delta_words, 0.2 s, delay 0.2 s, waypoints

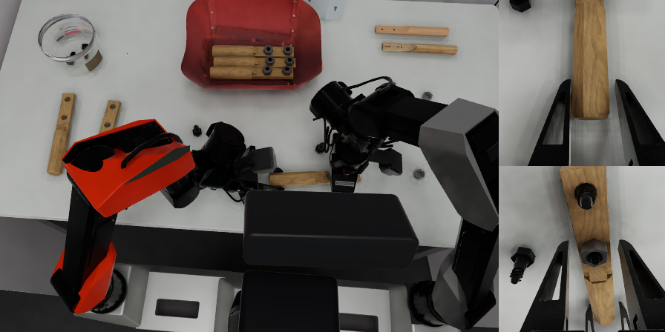R 184 768 272, 0 100 0, -9 0 -100, 35. L 69 785 263, 86 50 6, 7 0 -100, 33. Camera 800, 1 94 35, 100 -1 0

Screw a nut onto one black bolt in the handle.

R down 1 away 3 ccw 38 close 5 L tipaway 0 close 1
